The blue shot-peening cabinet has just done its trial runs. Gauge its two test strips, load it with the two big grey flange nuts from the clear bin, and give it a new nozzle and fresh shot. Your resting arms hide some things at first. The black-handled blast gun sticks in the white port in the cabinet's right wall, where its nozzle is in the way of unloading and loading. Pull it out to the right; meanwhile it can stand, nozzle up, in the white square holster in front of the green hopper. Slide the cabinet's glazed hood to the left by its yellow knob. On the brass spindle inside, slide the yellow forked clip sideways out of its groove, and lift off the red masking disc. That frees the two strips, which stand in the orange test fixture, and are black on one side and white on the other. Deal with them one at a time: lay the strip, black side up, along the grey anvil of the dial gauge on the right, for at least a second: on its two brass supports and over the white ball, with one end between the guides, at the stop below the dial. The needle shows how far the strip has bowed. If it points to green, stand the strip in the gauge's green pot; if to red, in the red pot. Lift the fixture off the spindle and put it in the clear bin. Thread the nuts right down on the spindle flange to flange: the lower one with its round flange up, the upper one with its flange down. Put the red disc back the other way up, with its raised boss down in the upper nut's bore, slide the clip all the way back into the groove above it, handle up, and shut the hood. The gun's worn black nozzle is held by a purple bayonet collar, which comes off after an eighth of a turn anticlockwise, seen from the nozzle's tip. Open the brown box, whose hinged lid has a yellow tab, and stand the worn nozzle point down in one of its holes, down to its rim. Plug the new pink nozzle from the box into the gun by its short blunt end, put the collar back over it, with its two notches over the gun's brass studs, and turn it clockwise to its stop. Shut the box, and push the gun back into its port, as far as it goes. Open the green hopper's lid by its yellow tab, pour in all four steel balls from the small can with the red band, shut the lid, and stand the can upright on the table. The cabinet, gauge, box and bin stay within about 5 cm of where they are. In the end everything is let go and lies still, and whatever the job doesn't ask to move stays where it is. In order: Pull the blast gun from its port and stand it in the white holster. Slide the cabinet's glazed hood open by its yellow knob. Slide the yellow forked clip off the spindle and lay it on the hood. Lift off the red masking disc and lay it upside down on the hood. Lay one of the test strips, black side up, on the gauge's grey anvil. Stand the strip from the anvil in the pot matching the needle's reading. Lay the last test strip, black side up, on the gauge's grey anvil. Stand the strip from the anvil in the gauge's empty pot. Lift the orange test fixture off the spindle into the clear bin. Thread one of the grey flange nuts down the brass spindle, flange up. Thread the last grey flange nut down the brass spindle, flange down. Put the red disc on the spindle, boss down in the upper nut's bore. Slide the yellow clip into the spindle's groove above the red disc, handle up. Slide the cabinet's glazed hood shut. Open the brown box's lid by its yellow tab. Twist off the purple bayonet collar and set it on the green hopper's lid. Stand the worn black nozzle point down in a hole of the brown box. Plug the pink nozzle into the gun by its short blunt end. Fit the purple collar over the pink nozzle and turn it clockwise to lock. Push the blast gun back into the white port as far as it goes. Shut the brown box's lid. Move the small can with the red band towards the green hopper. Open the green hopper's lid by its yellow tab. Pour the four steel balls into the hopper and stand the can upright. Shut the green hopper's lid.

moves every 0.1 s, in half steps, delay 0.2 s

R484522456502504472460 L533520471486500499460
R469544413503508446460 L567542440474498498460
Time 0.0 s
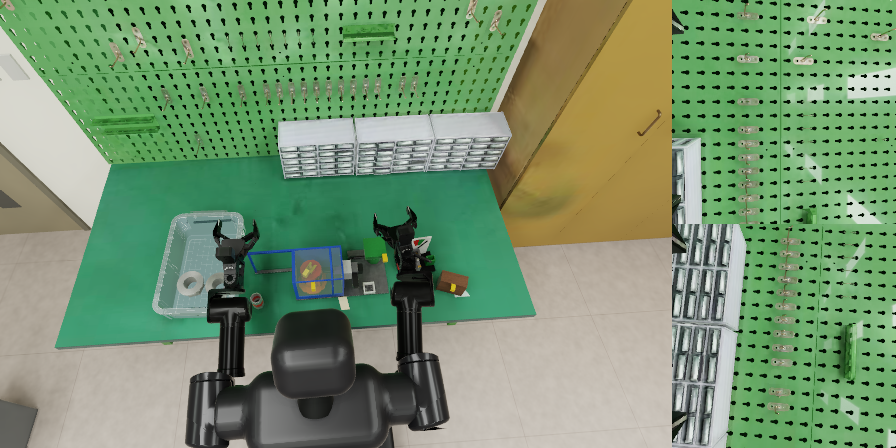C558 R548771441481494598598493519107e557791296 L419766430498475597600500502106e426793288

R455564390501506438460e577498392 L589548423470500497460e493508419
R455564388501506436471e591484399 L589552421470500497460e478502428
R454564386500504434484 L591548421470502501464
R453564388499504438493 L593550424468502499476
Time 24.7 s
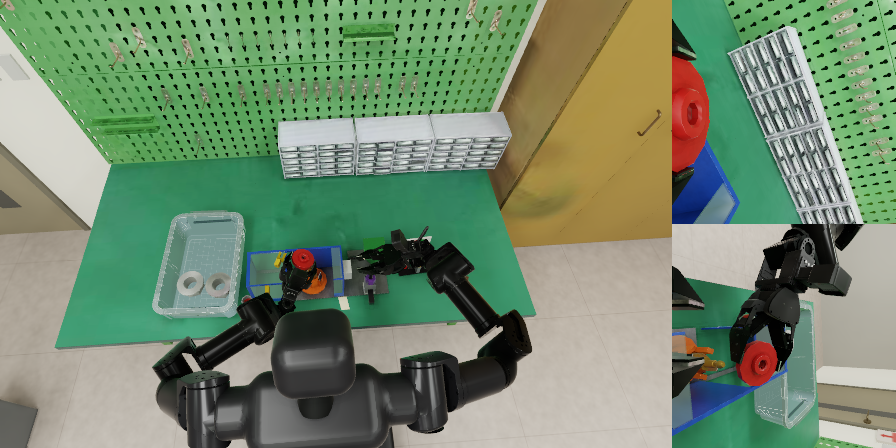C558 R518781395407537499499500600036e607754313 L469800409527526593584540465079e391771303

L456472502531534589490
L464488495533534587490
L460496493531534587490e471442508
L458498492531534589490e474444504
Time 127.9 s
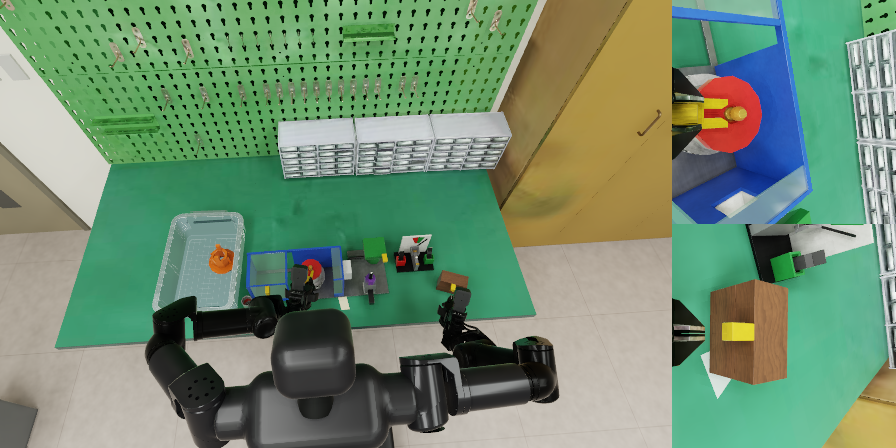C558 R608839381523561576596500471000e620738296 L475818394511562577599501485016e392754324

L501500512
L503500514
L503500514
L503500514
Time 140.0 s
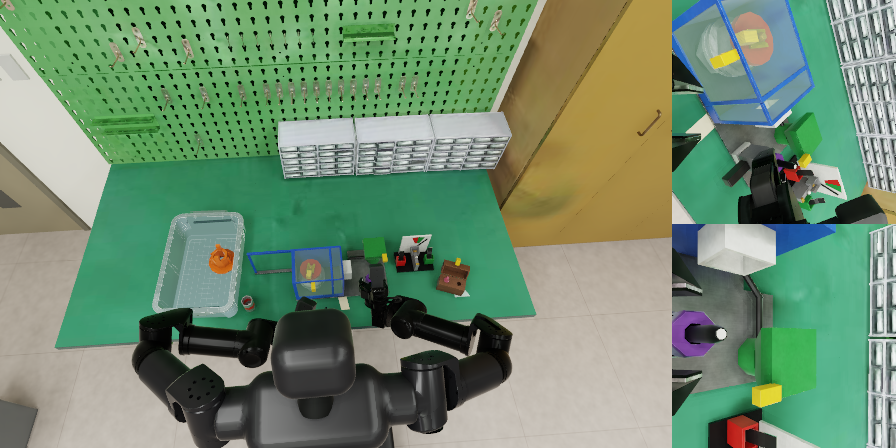C558 R533830398494564577600500508057e603760313 L488803361535557574590500457031e384752318

R499504508
R500500504500500498462
R500498502500498498462
R500498502500498498473
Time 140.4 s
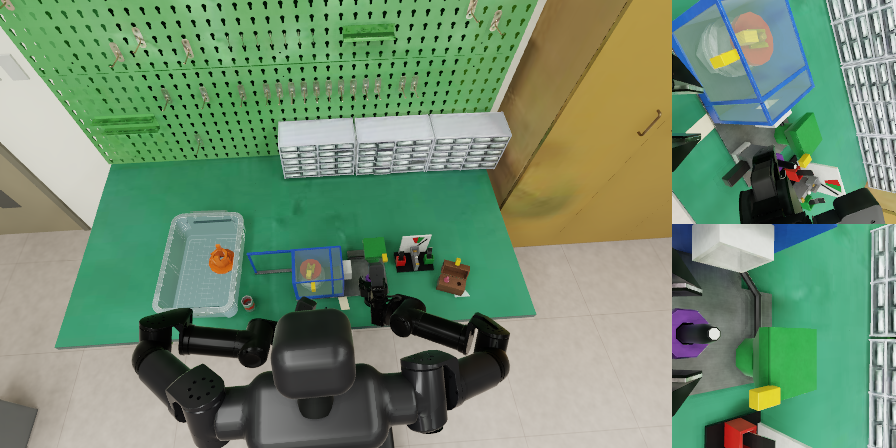C558 R533831400494564577600500508047e602761313 L488803361535557574590500457031e384752318

R502500500500500500485
R502500500500500500485
R502500500500500500485
hold
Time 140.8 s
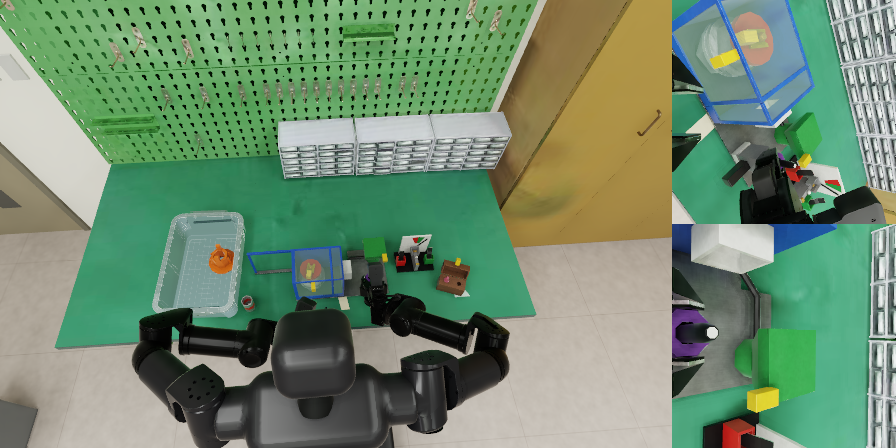C558 R533831400494564577600500508035e602760313 L488803361535557574590500457031e384752318

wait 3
R500500500500484500490
R498500500500470500490
R504500500500466498490
R502500500500466498490
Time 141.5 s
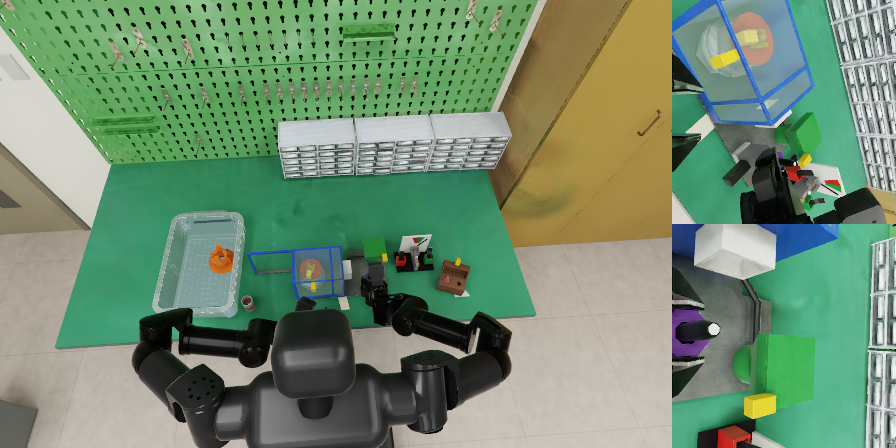C558 R532831400485564575598500520035e604758313 L488803361535557574590500457031e384752318

R506500501500466498490
R504500500500464498490
R504500500500466498490
R506500503500466498490
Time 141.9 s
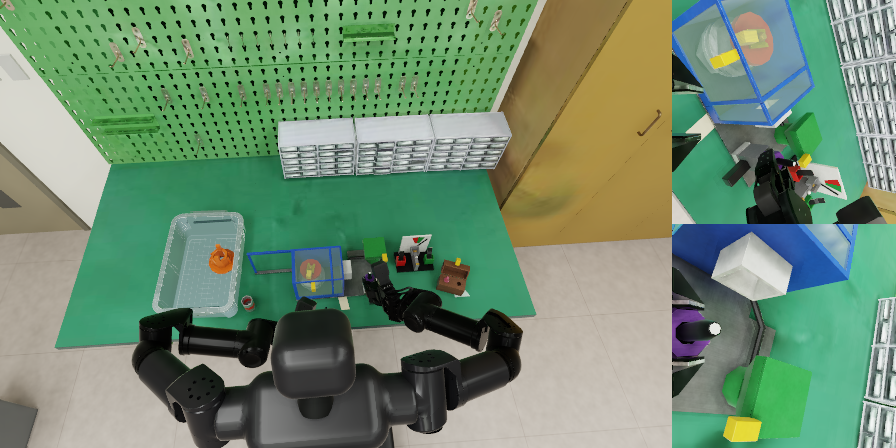C558 R532831400465564569589500545035e608752313 L488803361535557574590500457031e384752318

R504500502500466498490
R504500502500466498490
R504500502500466498490
R506500503502466500490
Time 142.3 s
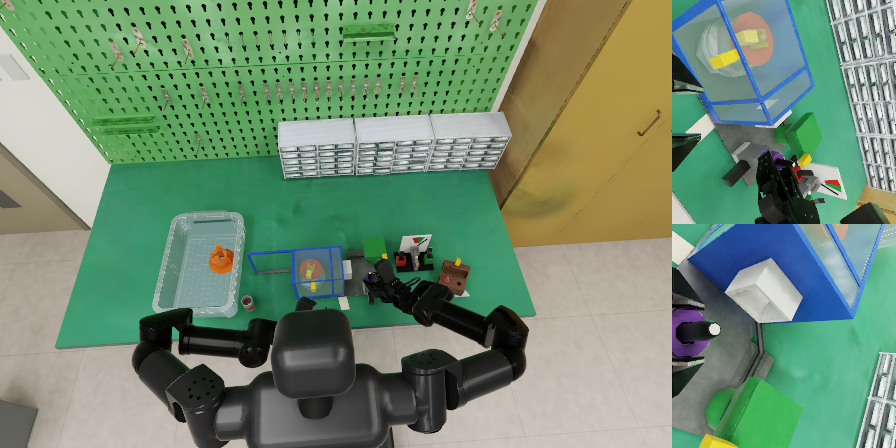C558 R531831399448564557574500567035e610749313 L488803361535557574590500457031e384752318

R504500504502482500490
R505502506
hold
hold
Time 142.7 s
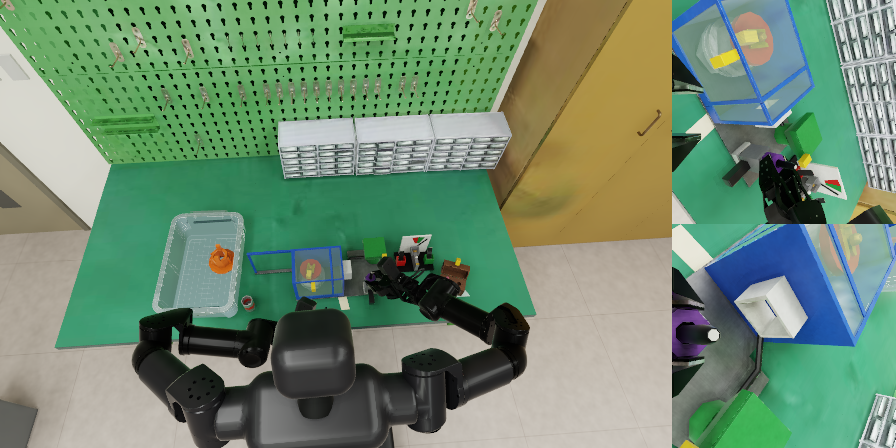C558 R532831399441564549563499577035e610747314 L488803361535557574590500457031e384752318

hold
R498490502
R498480502
R500464502
R502454502
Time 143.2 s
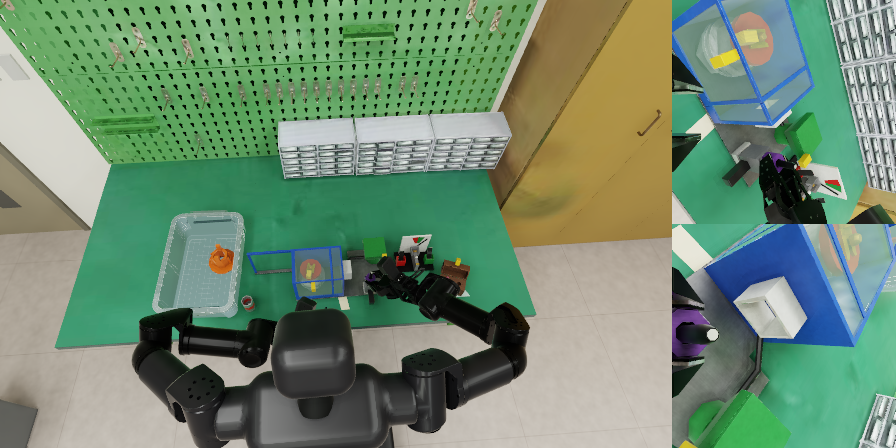C558 R532830399441564549563500577035e610747314 L488803361535557574590500457031e384752318

R500466504
R500486504
hold
hold
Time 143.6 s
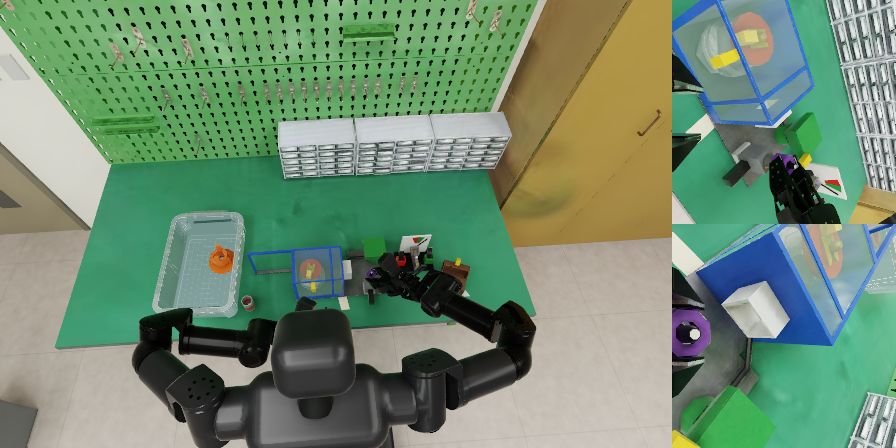C558 R532825399441564549563499577035e612744313 L488803361535557574590500457030e384752318

R500468500
R500440500
R501422506
R501424506
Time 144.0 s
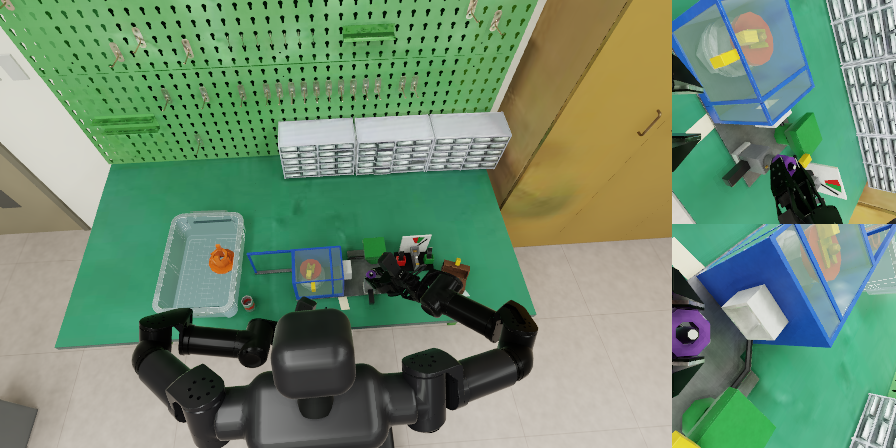C558 R532820399441565548563500577035e613742313 L488803361535557574590500457030e384752318

R508454549
R514482592
R515510610
R511524607
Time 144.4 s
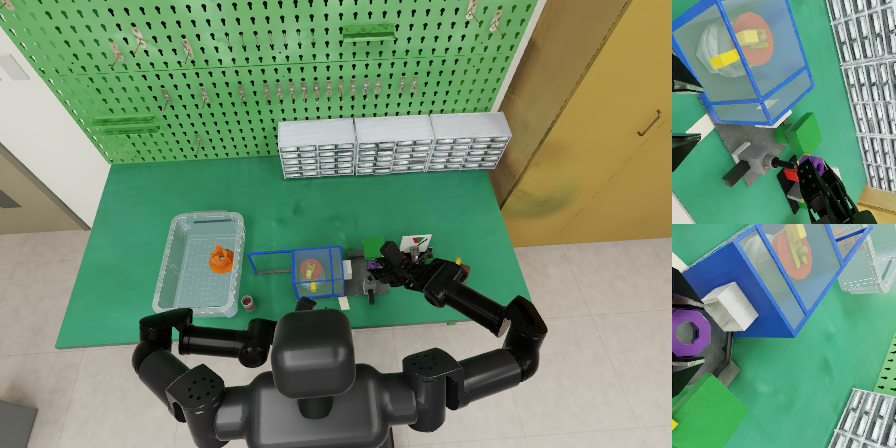C558 R534811407441565548563500578035e612740316 L488803361535557574590500457030e385752318

R511540603 L539514531502506498500
R511546601 L577528561506512497500
R507556565 L594532576508512497500
R499562532e452546520 L592532578508512497500
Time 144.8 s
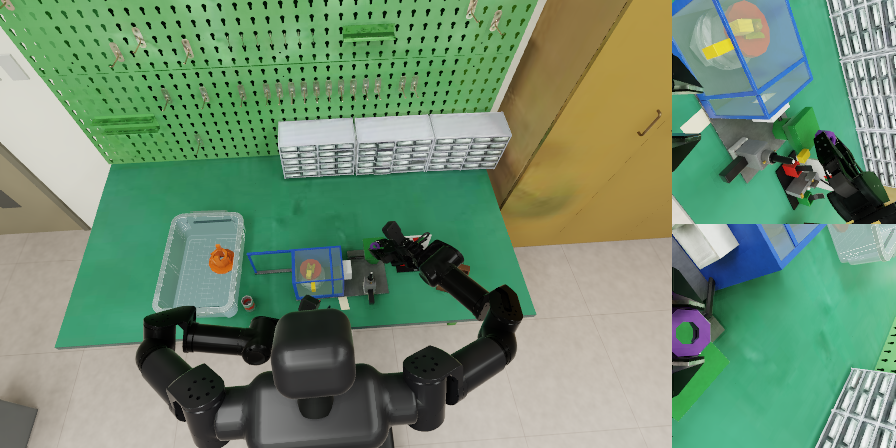C558 R537818428441564549563499578035e602747326 L496806366540556573588500452030e390754322

R497548508e471536506 L594530578508512495500
R496532498 L592532578506512495500
R498510500 L592534576506512497500
R500504498 L590532578508512497500
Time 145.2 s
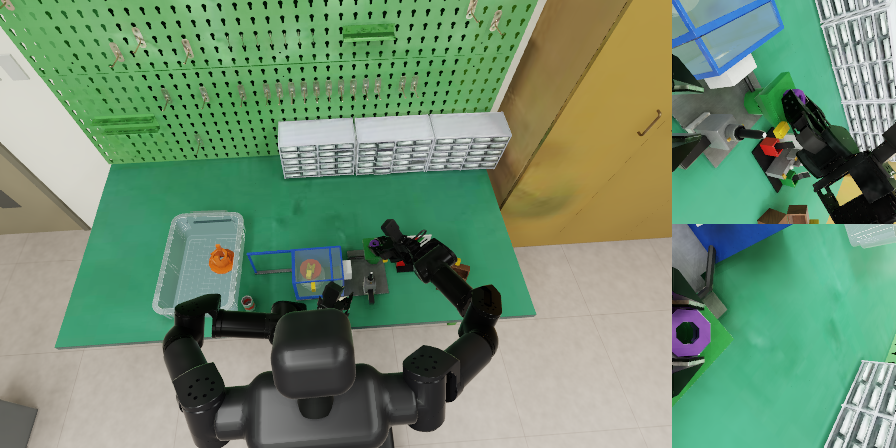C558 R537827433441564549563499577035e595753330 L515813382549551571583499444030e406759331

R500500498498498500521 L554518547504506498500
R498502500498498500521 L513506517
R500500502500500500517
R498500500500500500505
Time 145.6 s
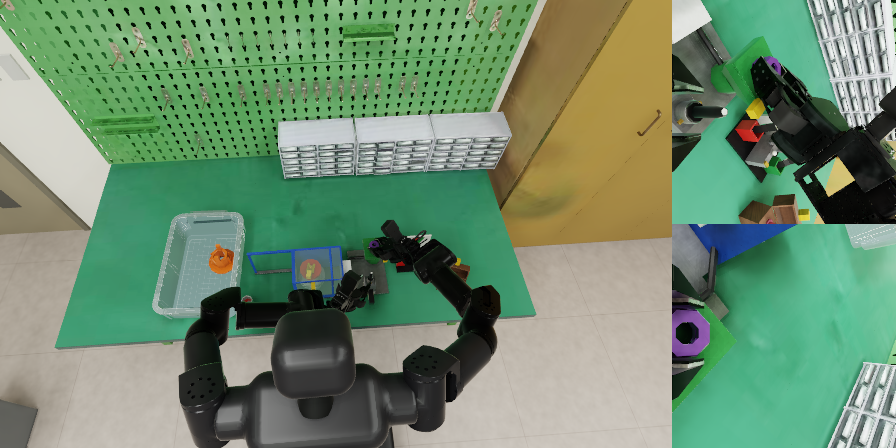C558 R537827432441565548563500578051e595753330 L527817391553548570580500439030e417761334

hold
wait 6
L511510515
L520516528
L522516528502502500500
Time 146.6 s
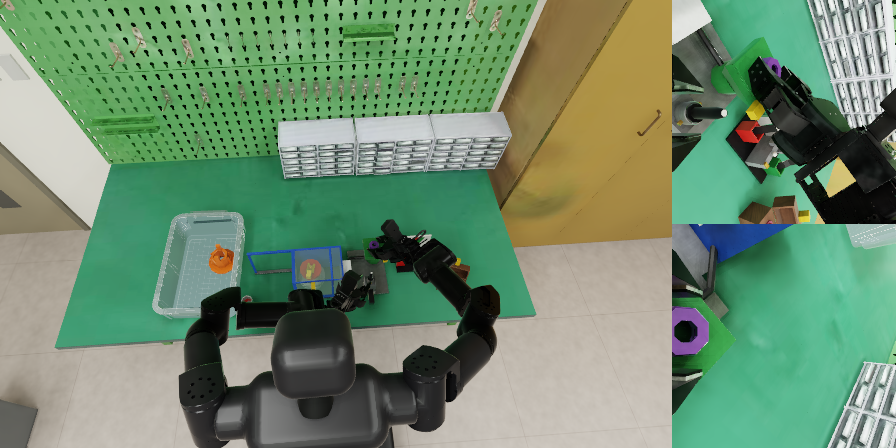C558 R537827432441565548563500578055e595753330 L527818392553548570580501440030e419761334

L516512521
L511512517
L511510513
L509506513
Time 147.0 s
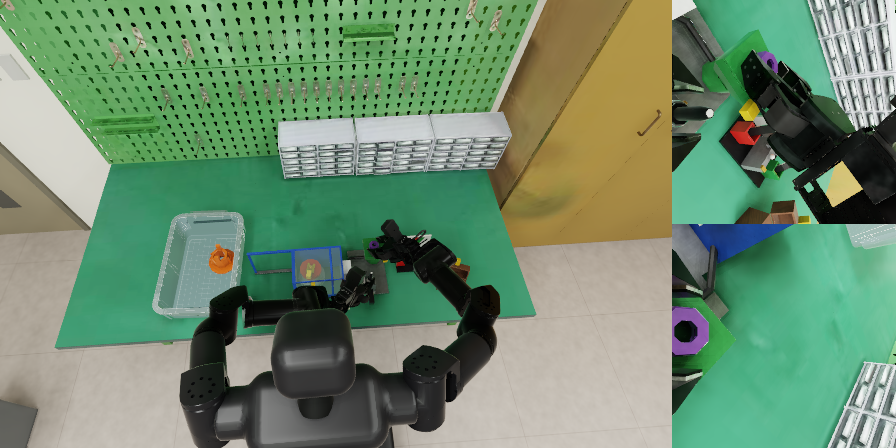C558 R537827432441565548563500578055e595753330 L531821397553548570579501439030e424762335

L509504511
L509504511e511512493
L509506511e511514491
L507506509
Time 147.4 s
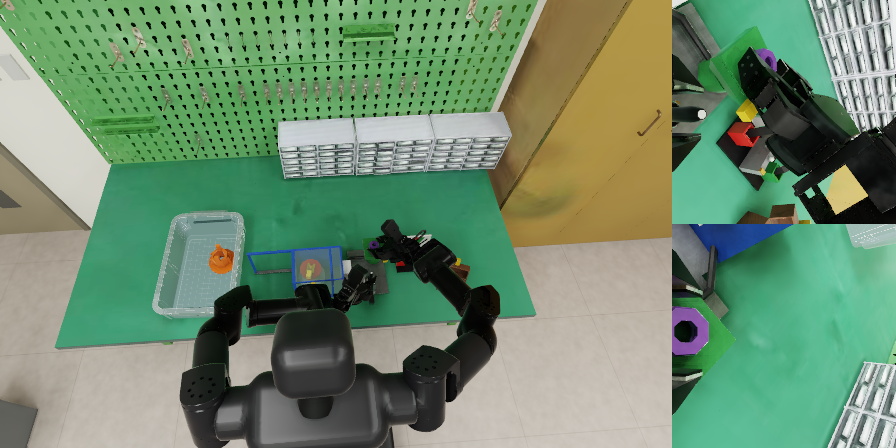C558 R537827432441565548563500578055e595753330 L533822399553547570579502439030e426763335

L504502504500500500470
L502500500500500500470
L500500500500500498481
L500500500500500500489
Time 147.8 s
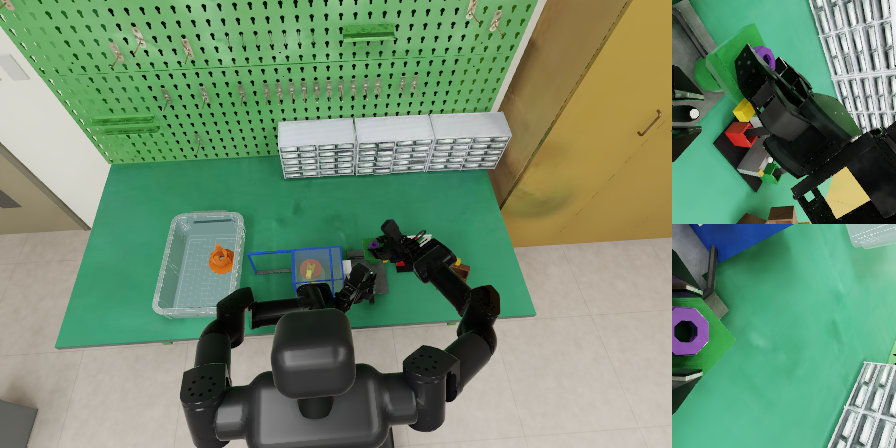C558 R537827432441565548563500578055e595753330 L534823400553548570579501439012e428764334

L500500500500500500489
L500500500500500500489
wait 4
R526464478 L500494500
R550430458 L500488500
R553428442490512523477 L500486502
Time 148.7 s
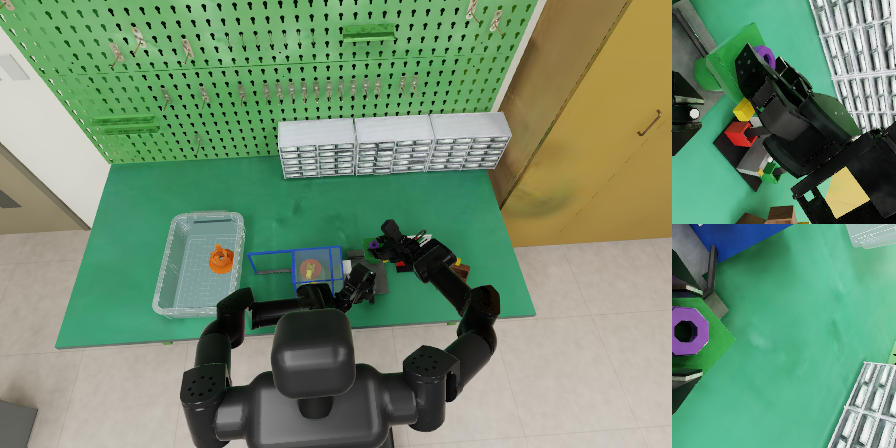C558 R537825430440565547562500578055e598751328 L534823400553548570579501439012e428764334

R536444429478522546477 L500484502
R523468420469526556484 L500470502
R517476423465528561495 L500454502
R511480423464528563500 L500434502493498483490
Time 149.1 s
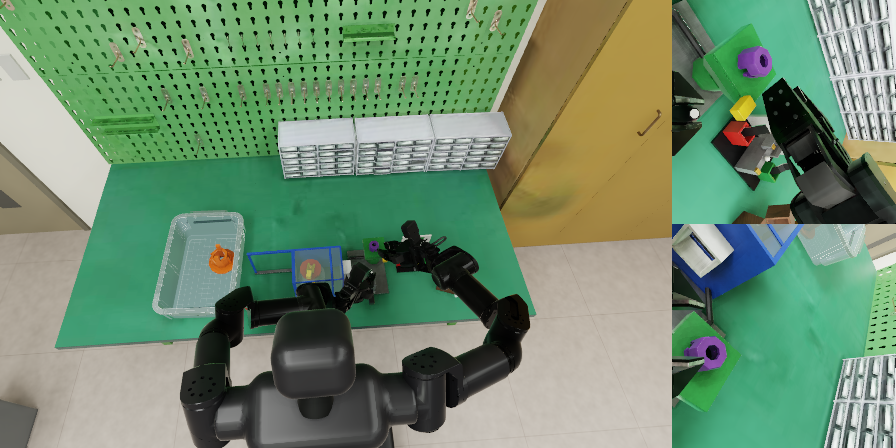C558 R544812418430552548568529567033e609745317 L534820400553548570579501439012e426763335

R513482421464528563500 L498424498485496467490
R511482419464528563500 L494446497474490450490
R511484421465528561500 L495470492465488437490
R509484420464528563500 L489488487462488432490e473562439
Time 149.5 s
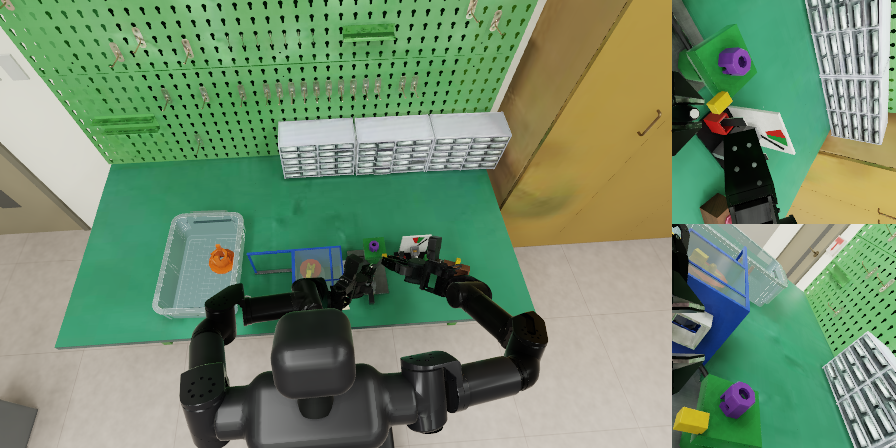C558 R545805403420527554553574541032e616741305 L534807400561542567579476443012e421764333

R509484420464528563500 L489488489462486432490e481560436
R509488416462526563500 L489488489459486434490
R507486418462526563500 L491486489461488434490
R504496450477516534500 L489484491463486435490
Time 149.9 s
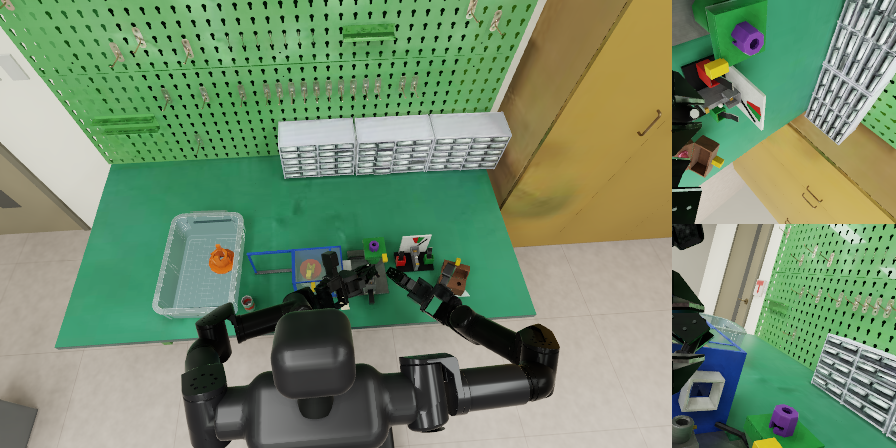C558 R547799388425503566515598511032e620736298 L533803397574527562558427463012e416774322

R502506480491504507500 L489486491461486434490
R504500500 L491484489462486432490
L491482489462486432490
L495492494477492462490
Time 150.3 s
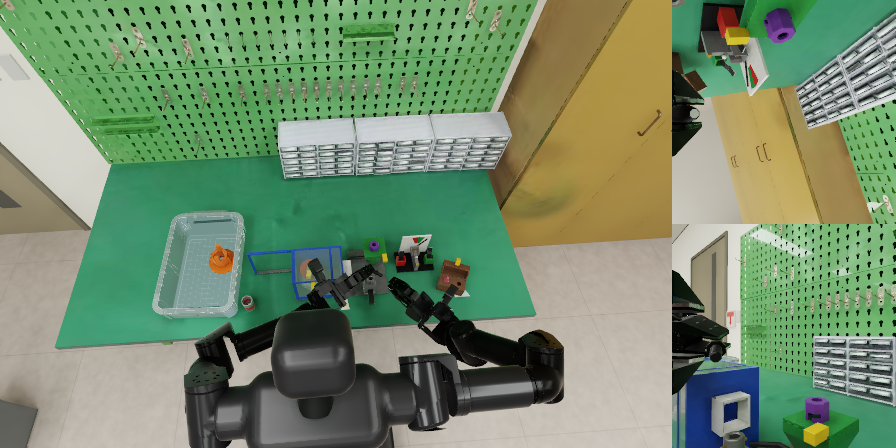C558 R547798381430499571500600501032e621733295 L531799396576507564517402491012e417782312

L498500498495498492490
hold
hold
hold
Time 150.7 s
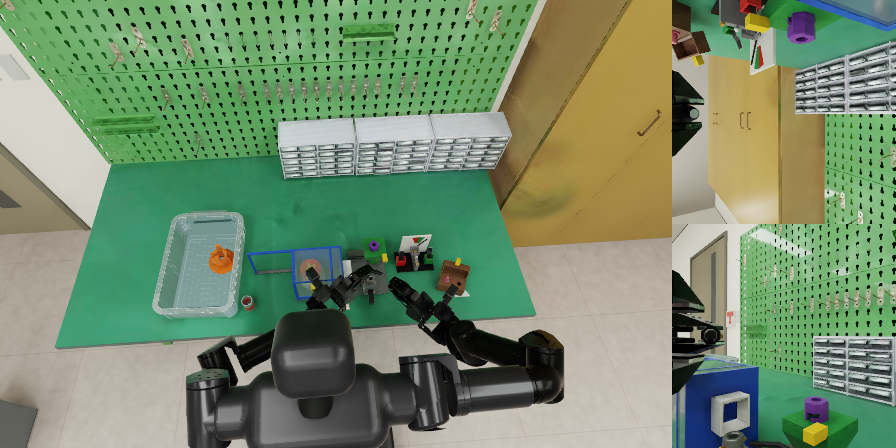C558 R547798382430500571500600501032e621734295 L530798395575501566501400501012e419785307

R487502513500498498500
R474502524
R469496529502498502500
R476496524
R482496521
R485496517
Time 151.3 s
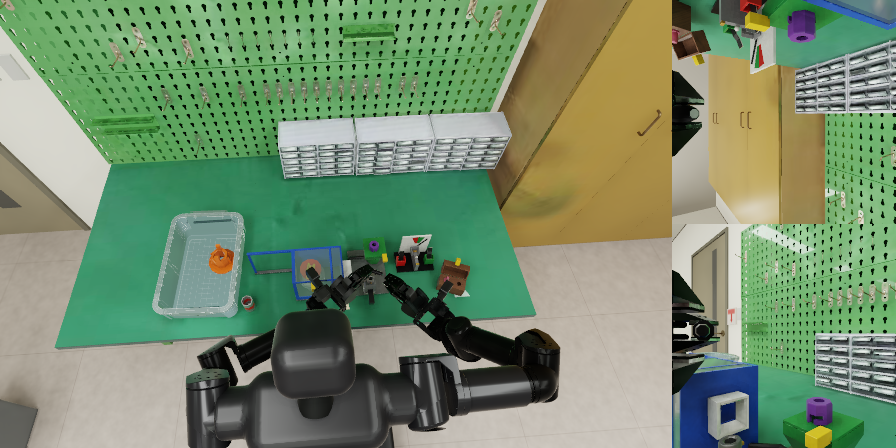C558 R542799386429500571500600500032e620737297 L530798395575501566501400500012e419785307

R487496515
R489498513
R489498513502498500500
R487498513
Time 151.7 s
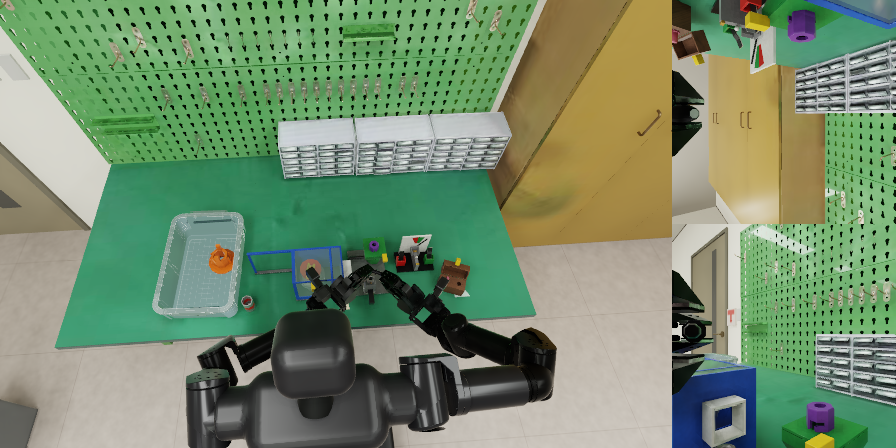C558 R540799388429500571500600500032e619739298 L530798395575501566501400500012e419785307

R491496511
R493496507502500500468
R498498504502500500468
R500500502502500500480
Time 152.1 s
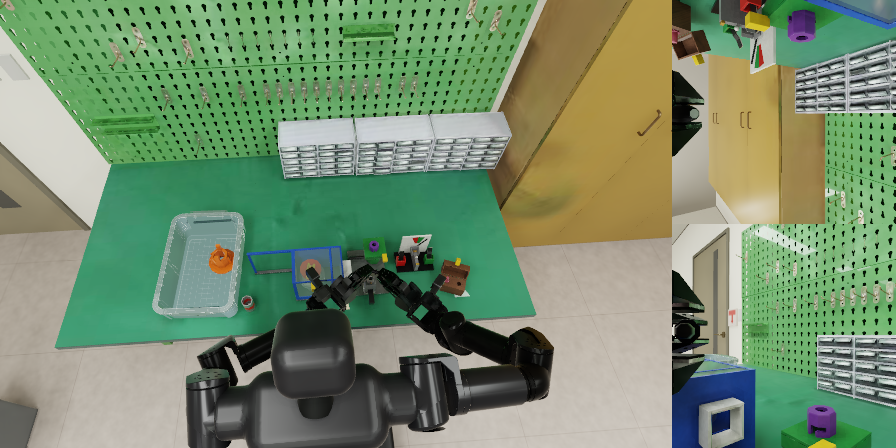C558 R538799390429500570500600500020e618741298 L530798395575501566501400500012e419785307

R500500502500500500489
R500500502500500498489
R500500502500500498489
hold
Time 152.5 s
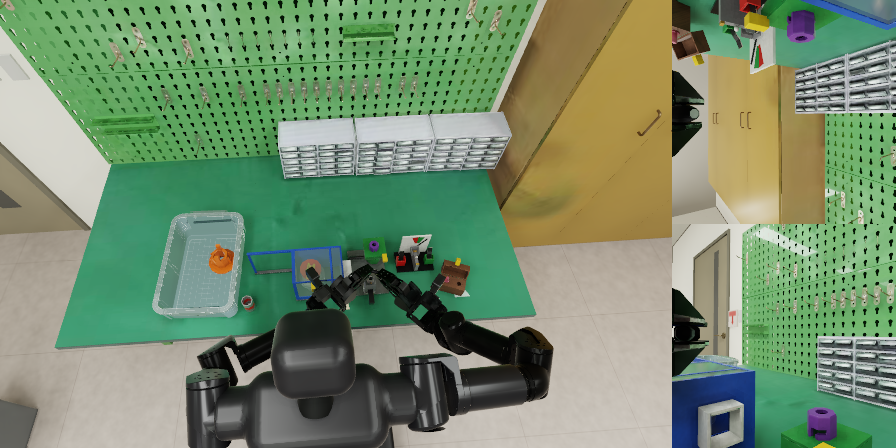C558 R538799390428500570500600501012e618741298 L530798395575501567501400500012e419785307

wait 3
L502500498500500500522
L502500498500500500522
L502500498500500500518
L498502500500500500506
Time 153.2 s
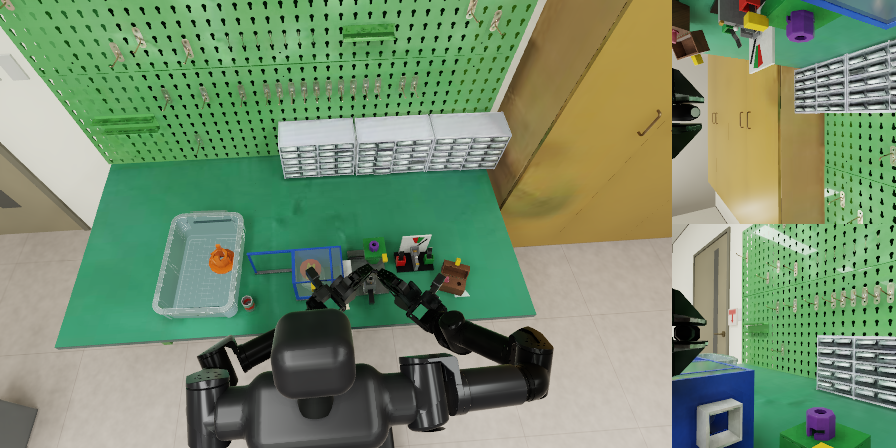C558 R538799390429500570501600501012e618741298 L530798395575501566500400500028e419785307

hold
hold
hold
hold
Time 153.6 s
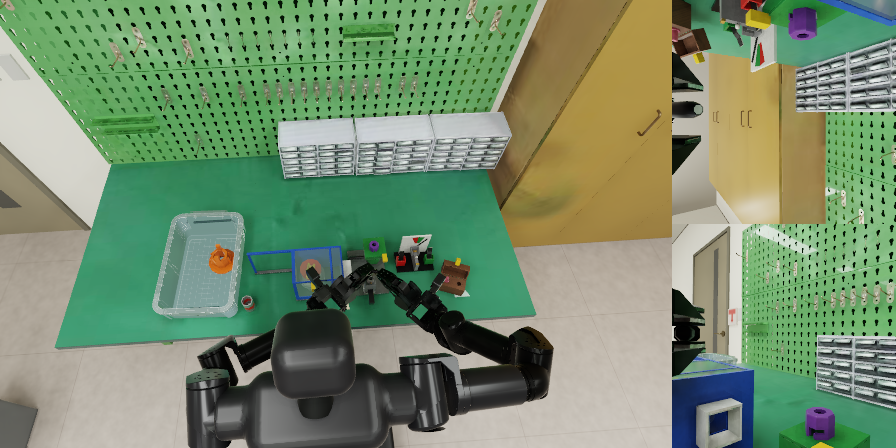C558 R538799390429500570501600501012e619739298 L530798395575500566500400500034e419785307

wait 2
R545502486498500498490
R591504474498500496490
R619526490489502465490
R618538508479500440490
R617526520482498434490
R614520526482500434490
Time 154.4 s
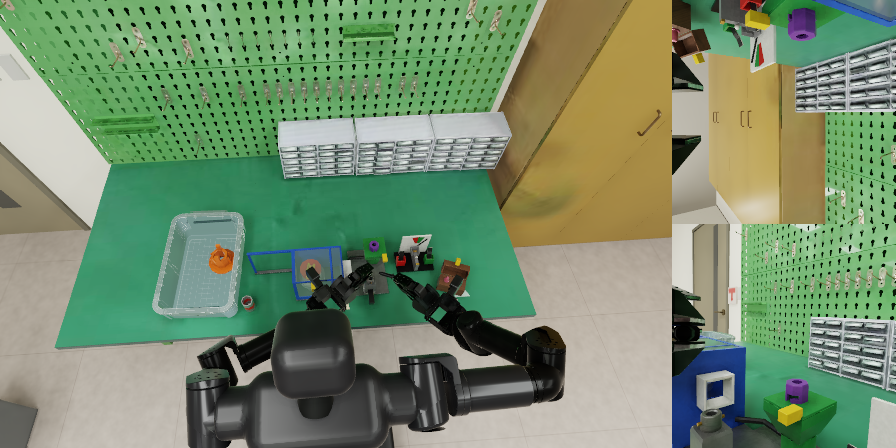C558 R558804387430522568523597492012e621728296 L530798395575500566500400500034e419785307

R614524524482500432490
R612520526484498434490
R614522528482500434490
R612520528482500434490
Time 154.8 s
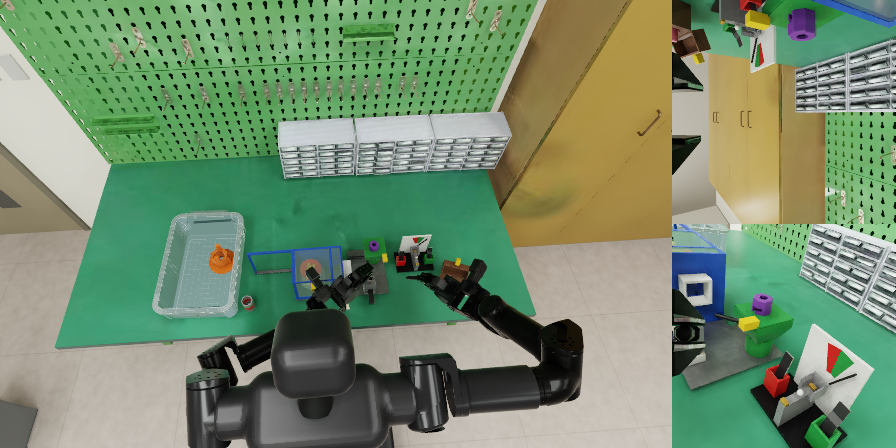C558 R582811391451563560566572479012e622718295 L530798395575500566500400500034e419785307

R608520529483498436490 Le495494510
R604522529481498438490 Le495492512
R600524531481500440490
R596526532485500441490
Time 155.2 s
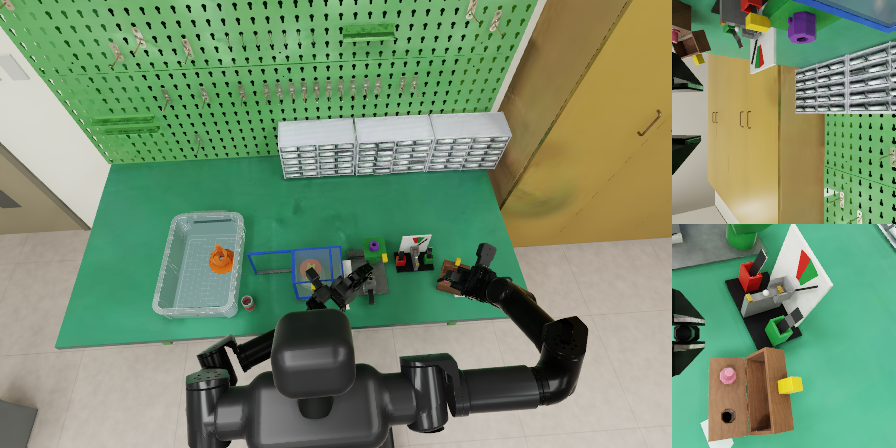C558 R607817394489588547592527472012e622722298 L530799395575501566501400500034e419785308

R550534524493500467490
R505540514499500494490
R498528504
R498512500e496516498
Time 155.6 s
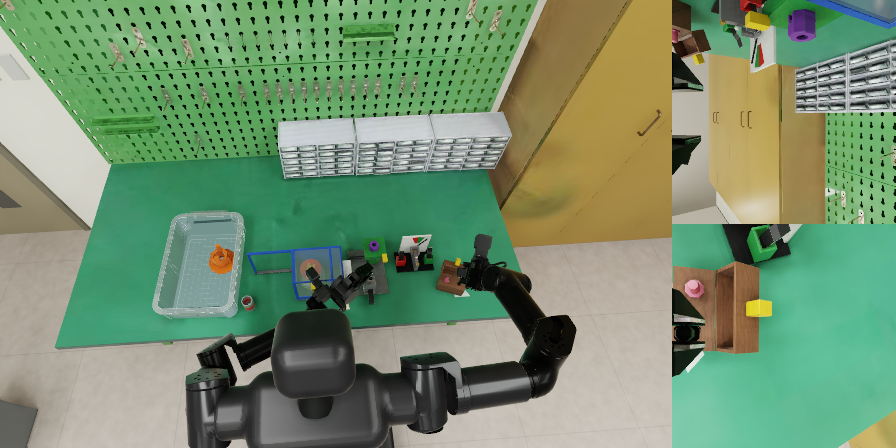C558 R619824398513590541596499471012e620731303 L530798395575501566501400500034e418784308

Re498512496
R500506498
R500506496
hold
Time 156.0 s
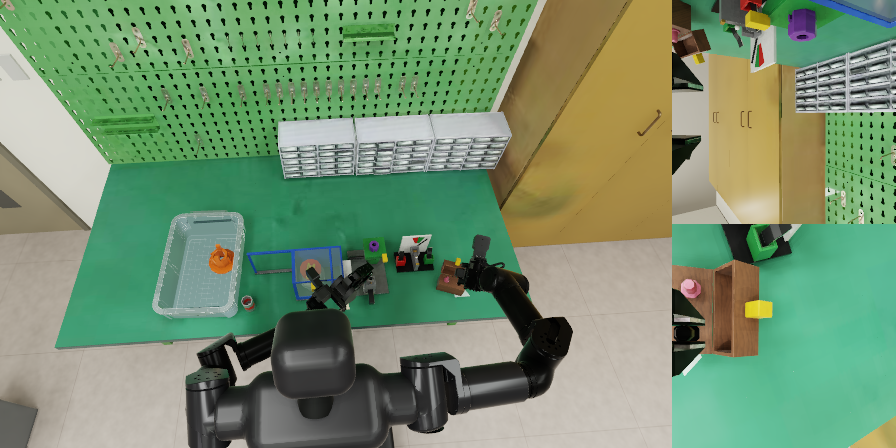C558 R619825398513591541596499471012e619734303 L530798395575500566501400500034e418784308

hold
hold
hold
hold
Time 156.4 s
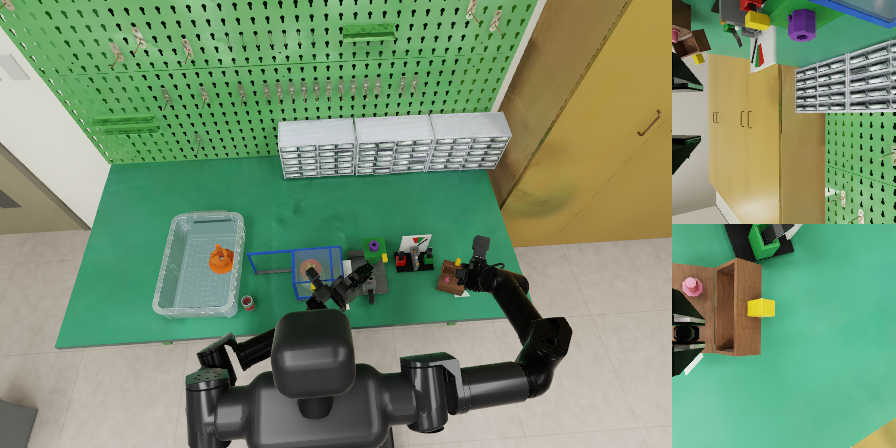C558 R619825398513591540596499471012e619734303 L530798395575501566501400500034e418784308

R496508500
R494514499498500502490
R496524500
R500528502
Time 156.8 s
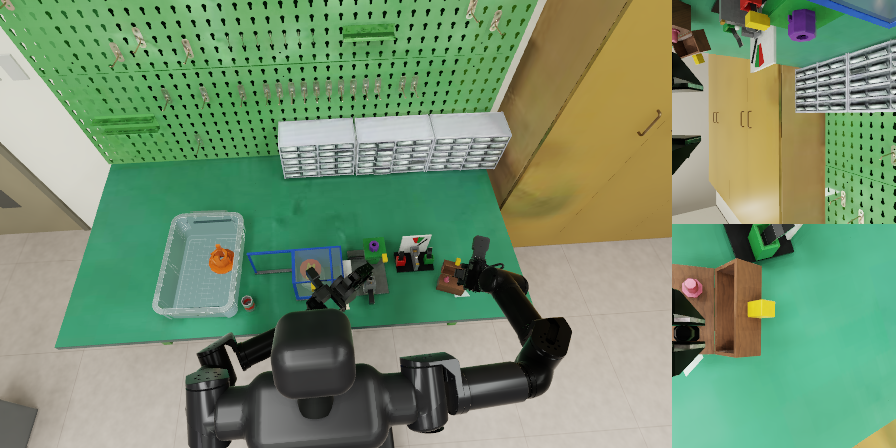C558 R618827398513591540596500471012e619735303 L530798395575501566501400500034e418784308

R500532500
R500530500
R500528498
R498518498
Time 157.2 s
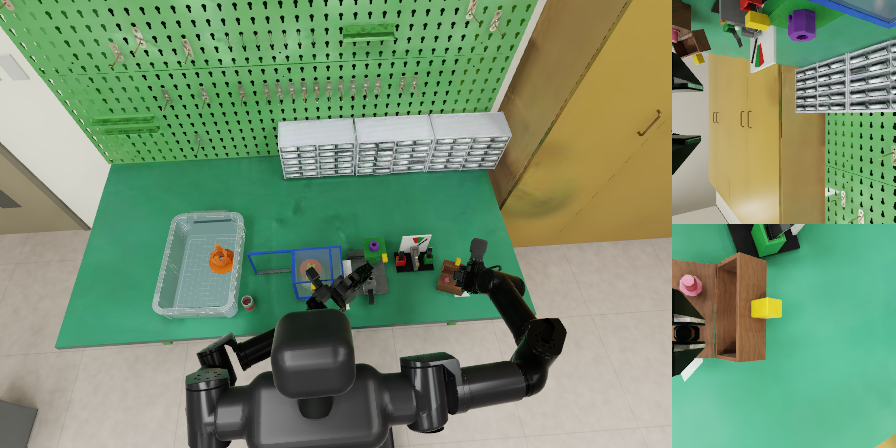C558 R619832398512591540596500471012e617738304 L530798395575501566501400500034e418784308

R500516498
R500516498
R500518498
R500518498
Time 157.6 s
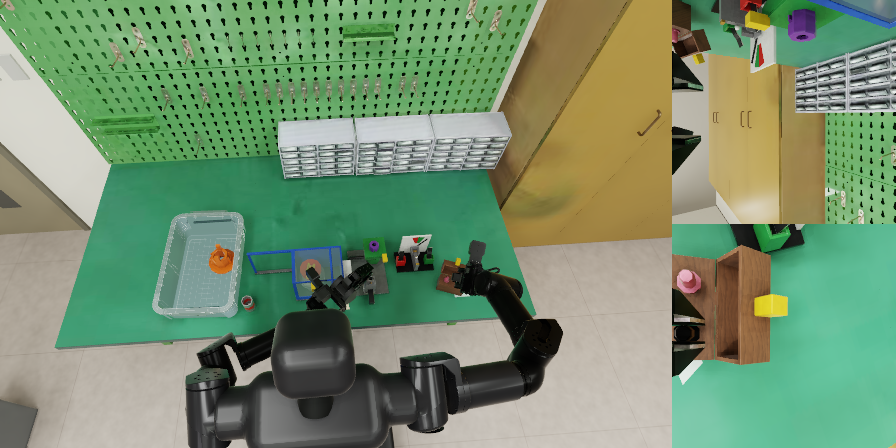C558 R618835398512591540596500471012e617740305 L530798395575501566501400500034e418784308

R500516498
R500514498
R500510498498500500519
R500506498498500500519
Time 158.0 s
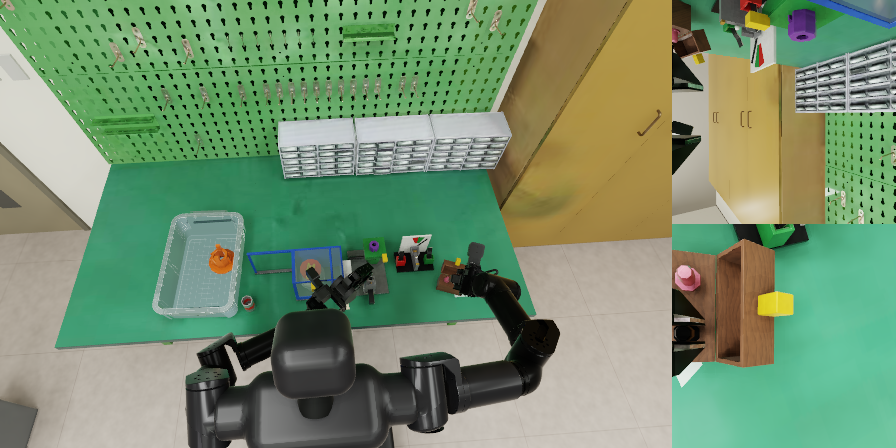C558 R618838398512591540596500471012e616742305 L530798395575501566500400500034e418784308

R500500500500500500516
R502500500500500500505
hold
hold
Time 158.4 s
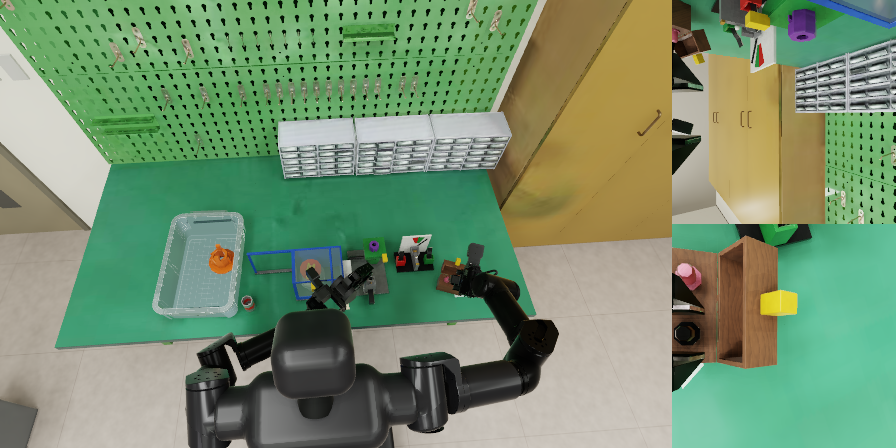C558 R618839398512591539596500471029e616742305 L530798395575501566500400500034e418784308

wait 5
R500472500
R500446500
R453456510
R403482512504500498500
R415500507
